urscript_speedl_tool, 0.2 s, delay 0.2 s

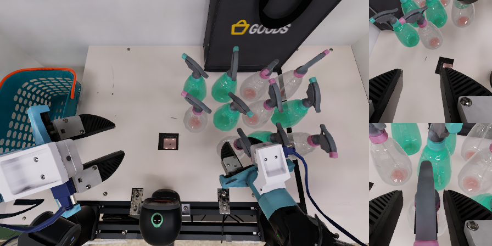R 141 444 67, -18 63 75, 97 1 23, 49. L -141 315 55, 58 70 41, 26 32 -91, 43. Camera 583, -1 96 28, 100 1 0

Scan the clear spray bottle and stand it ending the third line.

speedl(in_tool([0.040, 0.005, -0.033, -0.01, -0.01, 0.02]), a=5) # right
rq_move(119) # right
speedl(in_tool([0.000, 0.000, 0.000, 0.00, 0.00, 0.00]), a=5) # left
rq_move(137) # left
